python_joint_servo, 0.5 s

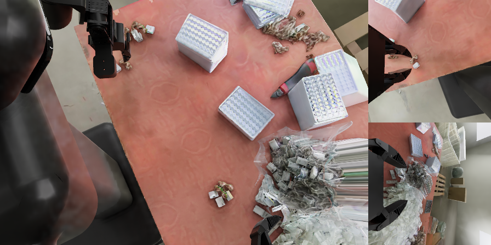R joints 30 -8 -22 -130 1 39 36, 367 -339 188, 79 21 -57, 25 -97 0, 94. L joints 24 54 -27 -125 -60 24 -71, 188 273 54, 1 4 -100, -93 38 0, 35. Camera 167 -207 952, 12 24 -96, 90 -44 0
right.servo_j([0.531, -0.134, -0.385, -2.262, 0.019, 0.676, 0.631])
right.gripper.move(0.094)
left.servo_j([0.415, 0.935, -0.479, -2.183, -1.044, 0.412, -1.245])
left.gripper.move(0.035)

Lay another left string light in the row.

left.servo_j([0.596, 0.647, -0.317, -2.269, -1.086, 0.896, -1.126])
left.gripper.move(0.040)
